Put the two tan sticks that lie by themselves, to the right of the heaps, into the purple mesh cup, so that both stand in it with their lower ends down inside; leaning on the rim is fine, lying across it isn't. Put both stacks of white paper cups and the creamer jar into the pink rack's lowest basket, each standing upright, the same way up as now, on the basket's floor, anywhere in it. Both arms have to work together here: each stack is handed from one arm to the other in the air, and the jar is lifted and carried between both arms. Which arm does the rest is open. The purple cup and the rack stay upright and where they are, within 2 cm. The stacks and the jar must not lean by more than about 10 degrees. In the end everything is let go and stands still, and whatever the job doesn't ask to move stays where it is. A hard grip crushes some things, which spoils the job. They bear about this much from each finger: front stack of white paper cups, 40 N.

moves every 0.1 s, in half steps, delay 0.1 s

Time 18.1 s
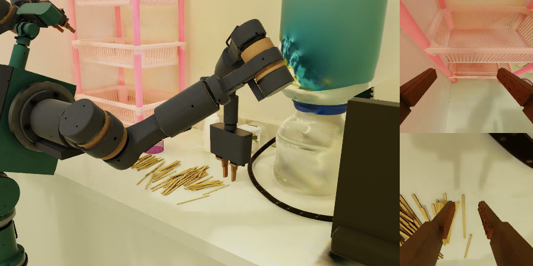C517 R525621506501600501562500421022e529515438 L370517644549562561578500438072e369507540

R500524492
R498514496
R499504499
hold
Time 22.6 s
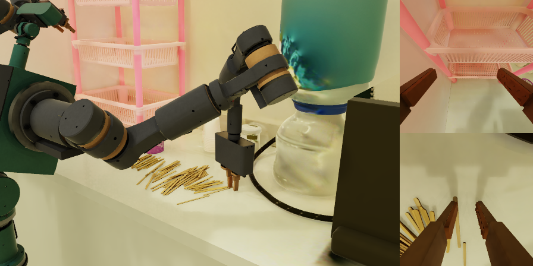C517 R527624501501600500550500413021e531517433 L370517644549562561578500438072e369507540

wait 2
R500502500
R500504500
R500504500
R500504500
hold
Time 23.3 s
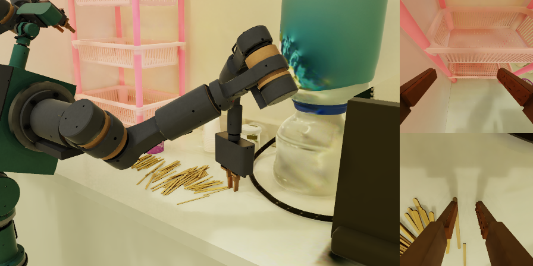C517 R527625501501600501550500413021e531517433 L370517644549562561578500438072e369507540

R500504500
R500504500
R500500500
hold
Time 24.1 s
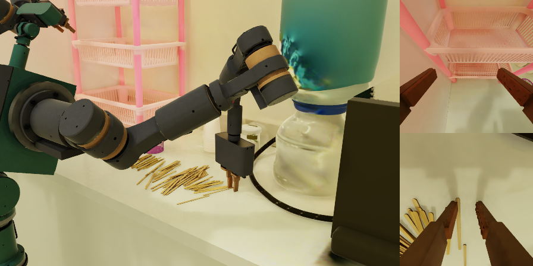C517 R527625501501600501549500413021e531517433 L370517644549562561578500438072e369507540

hold
hold
R501500496500504500500
R502502491500510500500
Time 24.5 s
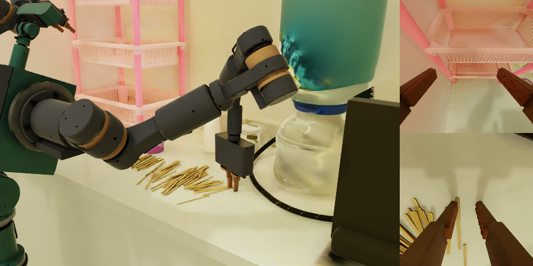C517 R527625501501600501547500412021e531517432 L370517644549562561578500438072e369507540

R504502484500516500500
R505500480500522500500
R505500483500520500500
R505500486500516500500
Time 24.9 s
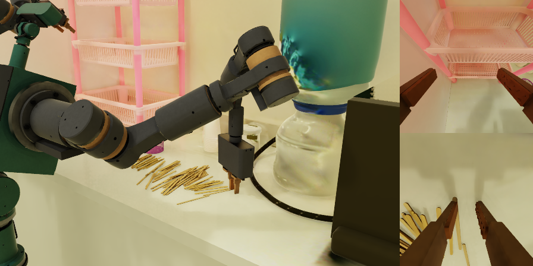C517 R528625498501600501536500407021e531517430 L370517644549562561578500438072e369507540

R502498491500508500500
R500498497500498500500
R499480507
R496462513
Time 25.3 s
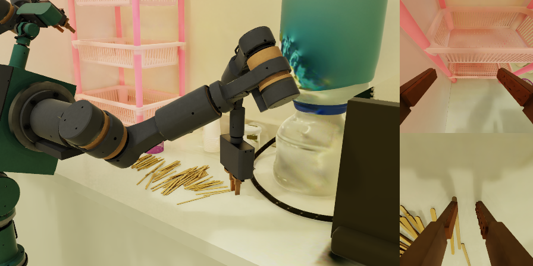C517 R528624496500600500533500406021e531516429 L370517644549562561578500438072e369507540

R497460521
R495466526
R498482514
R500494503
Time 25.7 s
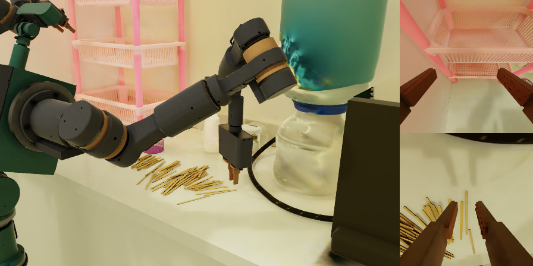C517 R527617500501600500534500406021e529513430 L370517644549562561578500438072e369507540

hold
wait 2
R503520500
R506540500
R504540498
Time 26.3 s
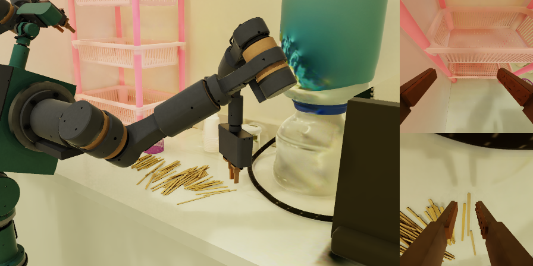C517 R528620501501600501534500406021e529514431 L370517644549562561578500438072e369507540

R503532497
R501518499
R500506500
hold
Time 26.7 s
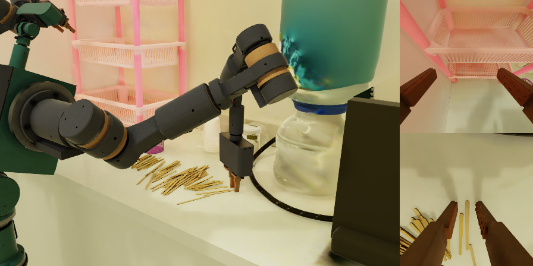C517 R528625500501600500534500406021e531516433 L370517644549562561578500438072e369507540

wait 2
R500502500
R500504500
R500504500
R499504499
R500504500
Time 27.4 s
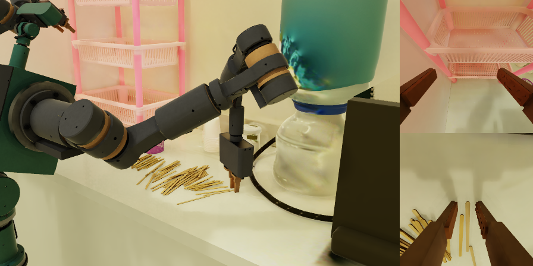C517 R529625501501600501534500406021e531516433 L370517644549562561578500438072e369507540

R500504500
R500500500
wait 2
R499498499
R499496499
hold
R500500500500500500484
R500502500500500500484
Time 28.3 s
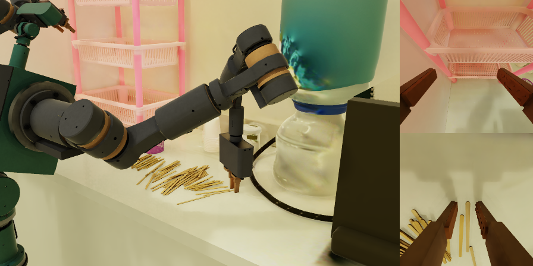C517 R528625501501600501534500406013e531516433 L370517644549562561578500438072e369507540

R500500500500500500493
hold
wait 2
R500496500505500486500
R501492501510498471500
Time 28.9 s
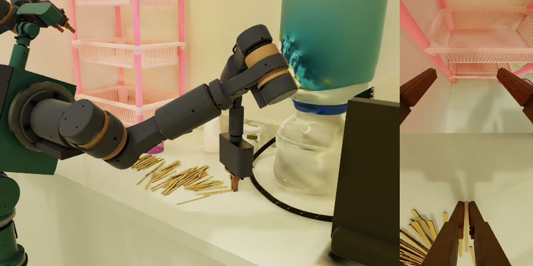C517 R529625501509600503534500406004e530515432 L370517644549562561578500438072e369507540

R499490499513498466500
R501490499514500461500
R496470502509498476500
R490448505502496491500
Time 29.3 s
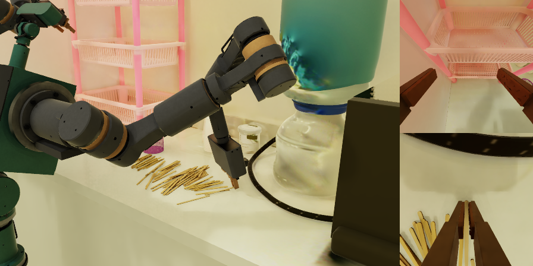C517 R529622500528595510534500406004e527510432 L370517644549562561578500438072e369507540

R479422535505488488500
R460406564511480483500
R438420590516470480500
R425438611520464478500
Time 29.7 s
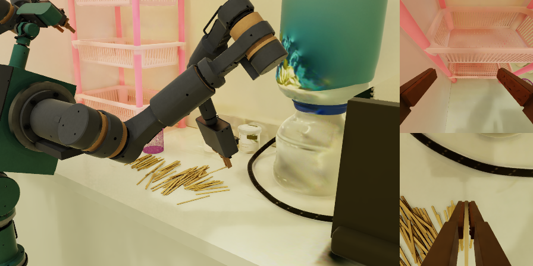C517 R519603516538589525550504413004e519500438 L370517644549562561578500438072e369507540

R418446615522462479500
R415448615522462479500
R415448615522462479500
R417448617522462479500
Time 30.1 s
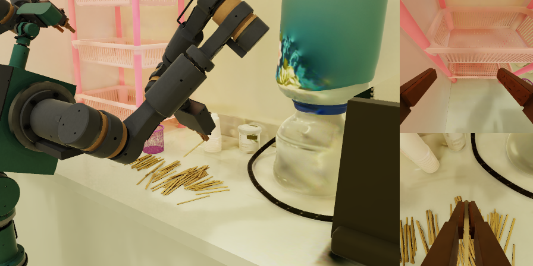C517 R502591541540576551573507432004e510495451 L370517644549562561578500438072e369507540

R417450617522464479500
R414450617522464479500
R414450617520464481500
R414452617520464481500
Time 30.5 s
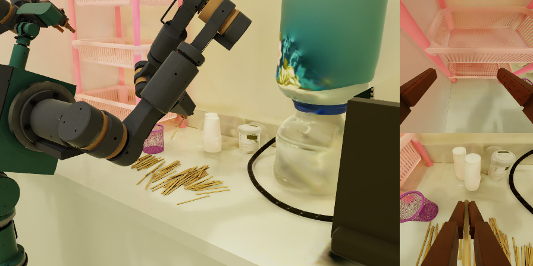C517 R486581564535562570587505452004e504495464 L370517644549562561578500438072e369507540

R414464617522466482500
R411474620522470485500
R411492620519476491500
R410506618518478495500
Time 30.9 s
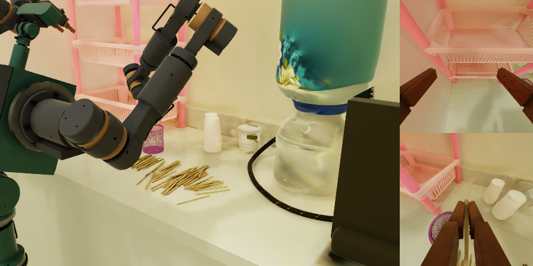C517 R468575589524546586596500473004e499503480 L370517644549562561578500438072e369507540

R439552569513486498500
R466592523507494498500
R484598496
R491584486
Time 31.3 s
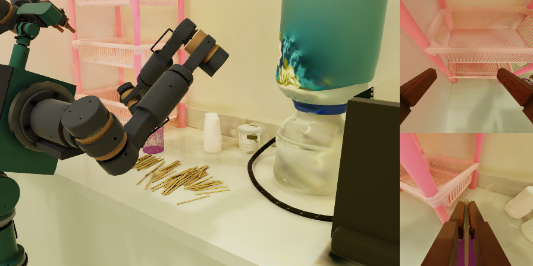C517 R458591598518539590598500480004e498518494 L370517644549562561578500438072e369507540

R498562485
R498546487
R498524493
R499506499
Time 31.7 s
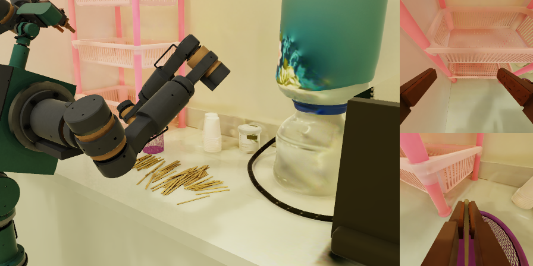C517 R458599596518540590598501480004e499524497 L370517644549562561578500438072e369507540

hold
hold
R500500500500500500530
R500500500500500500530
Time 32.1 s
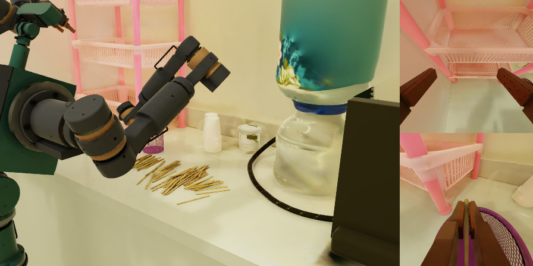C517 R458599596518540590598500480018e499524496 L370517644549562561578500438072e369507540

R500480489499500501521
R499458475499500501510
R517452440489510509500
R536456408481522518500
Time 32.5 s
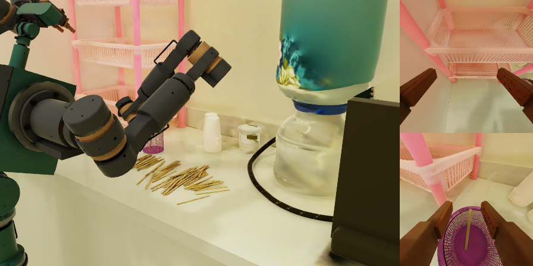C517 R461592586521547586596504474033e501516489 L370517644549562561578500438072e369507540

R552480393475528524500
R562506389470532527500
R566514387469534528500
R566514387470534529500
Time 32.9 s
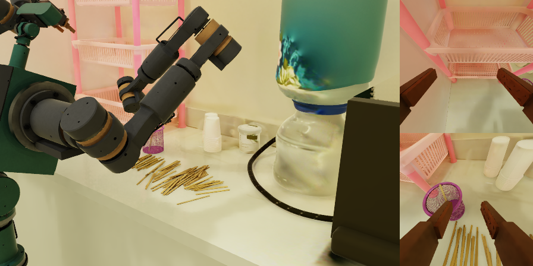C517 R472593565528567569587513452033e506505475 L370517644549562561578500438072e369507540

R568516388470534529500
R568516388469534528500
R566514390469534528500
R566514390470536529500
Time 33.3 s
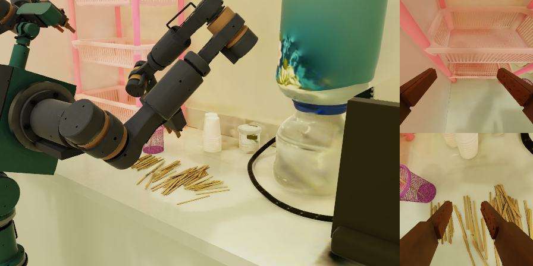C517 R487598537524589540566515426033e514501455 L370517644549562561578500438072e369507540

R568516388470536529500
R566516390470536529500
R566520390470534529500
R565524391471532528500
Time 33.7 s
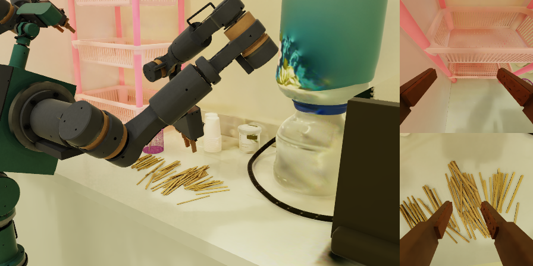C517 R500601516512598516545509411033e522505440 L370517644549562561578500438072e369507540

R560538400478526521500
R553546410484520515500
R542552425489512512500
R536554438496508507500
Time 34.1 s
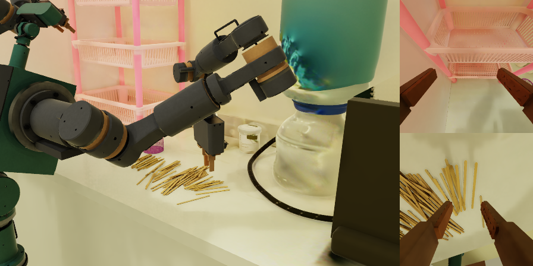C517 R513611495502600501530501405033e530516425 L370517644549562561578500438072e369507540

R524544454497504503500
R514532470
R507516487
R501504496
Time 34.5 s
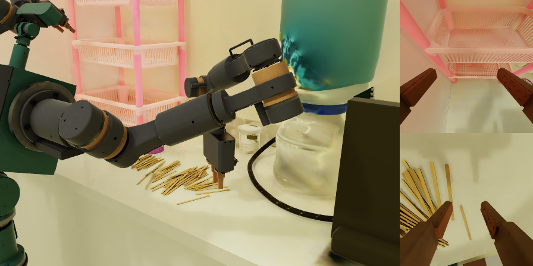C517 R515617490501600500528500404033e532522419 L370517644549562561578500438072e369507540

hold
hold
R499520499
R499540499500502500500
R498540496
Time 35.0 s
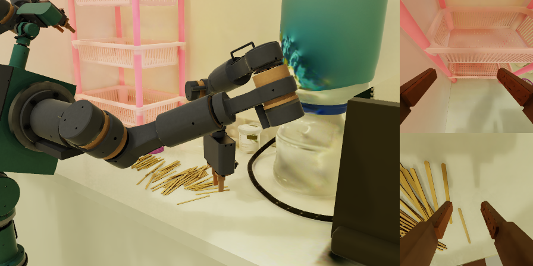C517 R515621490501600501528500404033e533524419 L370517644549562561578500438072e369507540

R498532496
R497518497
R499506499
hold
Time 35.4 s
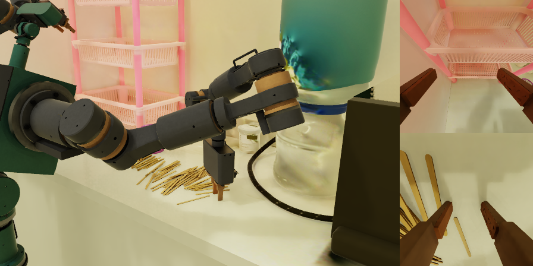C517 R515625489501600500528500404033e534526420 L370517644549562561578500438072e369507540

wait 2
R500502500
R500504500
R500504500
R500504500
R500500500
